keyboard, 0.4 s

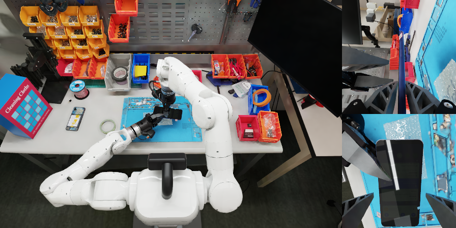R 0 955 626, -1 100 -8, 16 8 98, 79. L -38 984 612, 81 7 59, -2 100 -9, 9. Camera 1087, 1 85 53, 100 -1 0

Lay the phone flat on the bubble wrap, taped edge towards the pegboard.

R> a1 f11 L> f1 x9
